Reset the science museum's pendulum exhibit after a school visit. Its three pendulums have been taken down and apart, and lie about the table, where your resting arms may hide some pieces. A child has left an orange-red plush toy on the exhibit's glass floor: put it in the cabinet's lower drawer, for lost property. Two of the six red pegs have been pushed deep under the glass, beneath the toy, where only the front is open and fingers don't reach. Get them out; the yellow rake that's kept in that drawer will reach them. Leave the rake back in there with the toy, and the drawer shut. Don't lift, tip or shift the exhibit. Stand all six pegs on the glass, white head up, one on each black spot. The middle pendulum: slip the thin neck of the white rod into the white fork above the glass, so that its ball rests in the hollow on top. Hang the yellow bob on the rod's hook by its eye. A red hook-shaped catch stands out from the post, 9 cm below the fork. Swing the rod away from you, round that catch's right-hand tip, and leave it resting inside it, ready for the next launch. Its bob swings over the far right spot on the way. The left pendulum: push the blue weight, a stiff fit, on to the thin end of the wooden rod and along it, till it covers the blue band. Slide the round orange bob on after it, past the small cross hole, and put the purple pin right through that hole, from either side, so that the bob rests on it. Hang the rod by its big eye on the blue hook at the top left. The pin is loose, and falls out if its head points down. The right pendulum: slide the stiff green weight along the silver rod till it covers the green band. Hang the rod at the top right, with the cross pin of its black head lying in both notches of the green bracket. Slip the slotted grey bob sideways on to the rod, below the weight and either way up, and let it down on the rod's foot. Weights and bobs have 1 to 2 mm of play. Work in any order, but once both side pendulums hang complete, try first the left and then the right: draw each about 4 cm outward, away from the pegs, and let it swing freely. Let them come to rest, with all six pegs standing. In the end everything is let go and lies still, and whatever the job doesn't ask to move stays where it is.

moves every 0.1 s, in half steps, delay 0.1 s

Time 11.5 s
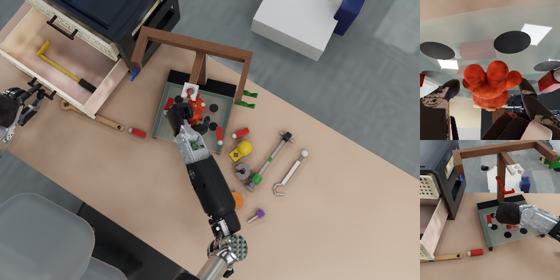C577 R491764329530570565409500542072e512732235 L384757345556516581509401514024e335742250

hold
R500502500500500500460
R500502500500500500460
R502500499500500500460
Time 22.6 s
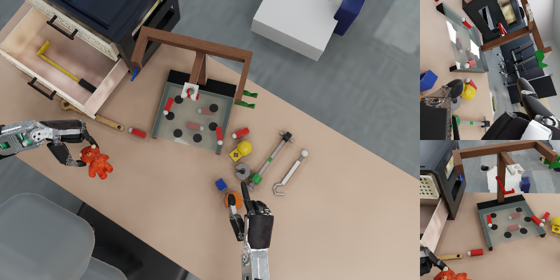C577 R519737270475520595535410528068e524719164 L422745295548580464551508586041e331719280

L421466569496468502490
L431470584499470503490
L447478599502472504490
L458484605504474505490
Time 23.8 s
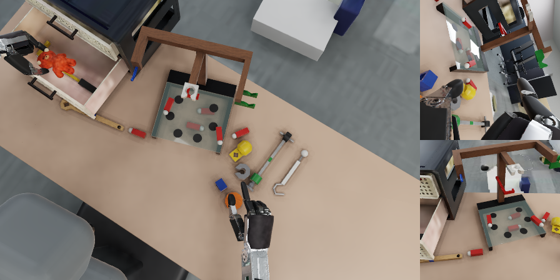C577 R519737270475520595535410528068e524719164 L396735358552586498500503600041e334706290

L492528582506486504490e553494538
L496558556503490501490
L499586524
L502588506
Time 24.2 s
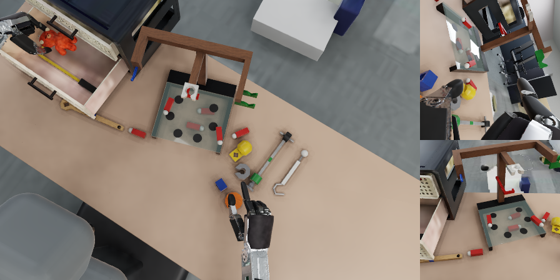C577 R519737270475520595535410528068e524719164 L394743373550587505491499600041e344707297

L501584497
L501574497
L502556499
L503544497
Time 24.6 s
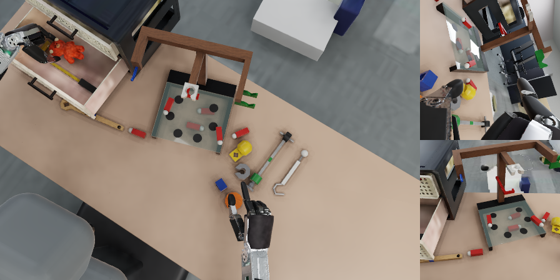C577 R519737270475520595535410528068e524719164 L394759374550587505490499600041e349713297

L504530498
L504522498
L502510499
hold
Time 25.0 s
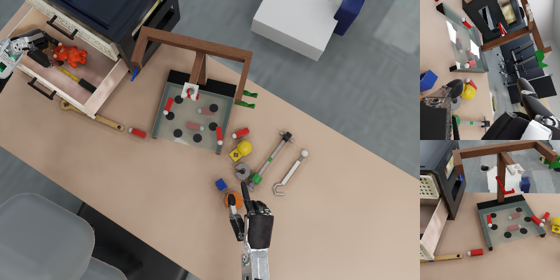C577 R519737270475520595535410528068e524719164 L394764374550587505490500600041e351715297

hold
hold
L502498499500500500524
L502496499500500500524
L502494499502502499519
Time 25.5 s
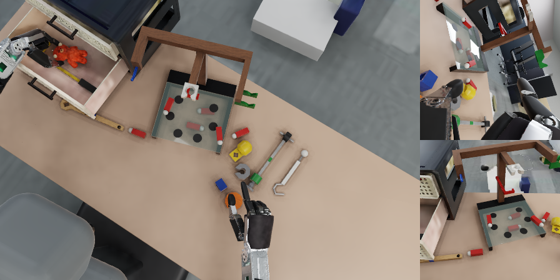C577 R519737270475520595535410528068e524719164 L394764373550587505490500600046e352715297

L500494500500500500506
hold
hold
hold
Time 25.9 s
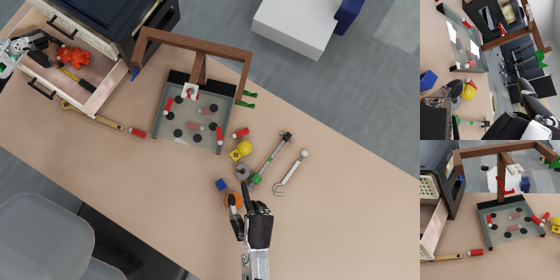C577 R519737270475520595535410528068e524719164 L394764373549587505490500600053e351715297

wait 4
L500484500
L500470500
L504448494
L512434486498498501500
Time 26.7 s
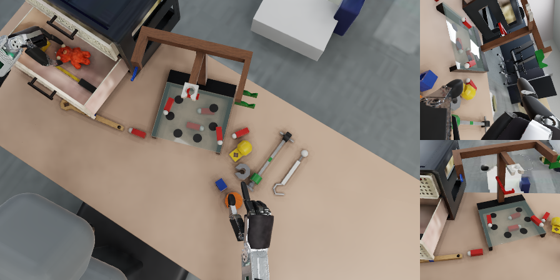C577 R519737270475520595535410528068e524719164 L394759373549587505490500600053e349714297

L539458459492496506500
L565488433486494508500
L570508424491510519500
L563512429496526530500
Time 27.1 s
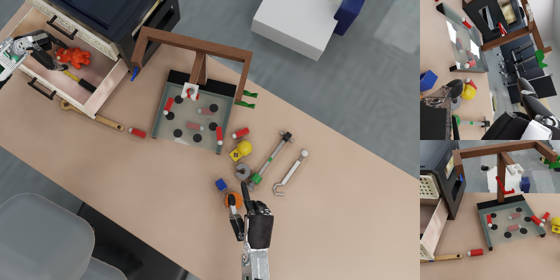C577 R519737270475520595535410528068e524719164 L403752364544590500488506599054e346711296

L550510448503534533500
L537506465507538532500
L525506472507540532500
L523504477509540531500
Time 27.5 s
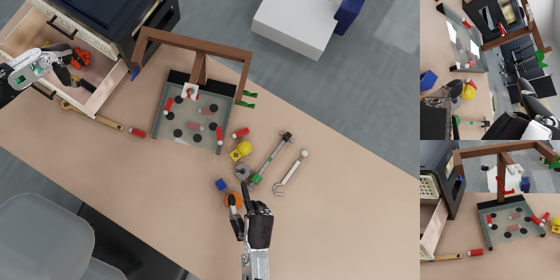C577 R519737270475520595535410528068e524719164 L412754353520598494511504599054e349708299

L519506479511540530500
L521506478510540528500
L519506479507538527500e529460518
L518506481508534525500e529458518
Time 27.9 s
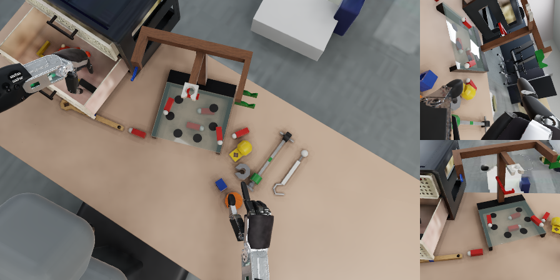C577 R519737270475520595535410528068e524719164 L416755348497600497539504592054e354702302

L511502491509526520500
L509502492506518515500
L509502492504512509500
L508502492501510506500
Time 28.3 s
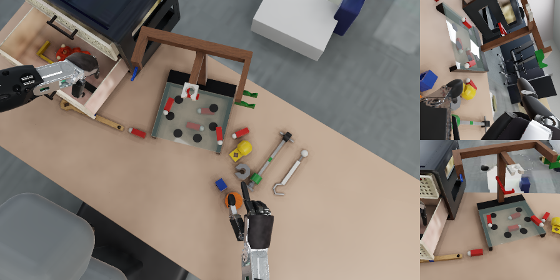C577 R519737270475520595535410528068e524719164 L418756346484599504553505585054e358697305

L505502496500506504500e511484504
Le508484503
L500498504
hold
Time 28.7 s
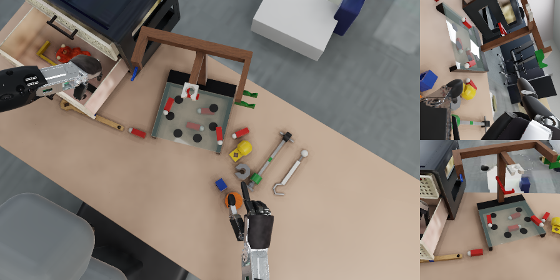C577 R519737270475520595535410528068e524719164 L419756345482598505556507582054e360695305

hold
hold
hold
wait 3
L500516500500500500475
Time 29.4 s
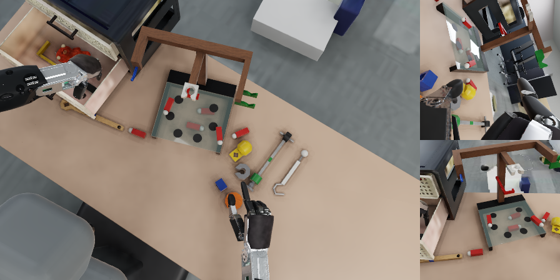C577 R519737270475520595535410528068e524719164 L419756346481598505556507583054e360695305

L500530500500500500475
L500540496500500500490
L499538498
L499530498
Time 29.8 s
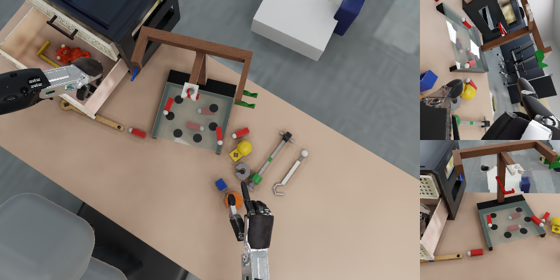C577 R519737270475520595535410528068e524719164 L419762346482598505556506583032e361697305

L499520498e510498502
L500510500e508492503
hold
hold
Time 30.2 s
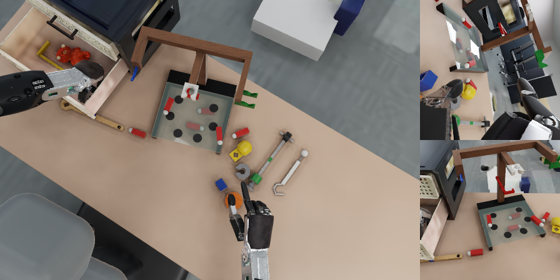C577 R519737270475520595535410528068e524719164 L419765346482598505556506583032e362698305

hold
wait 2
L502500499500500500469
L500500500500500500469
L500500500500500500487
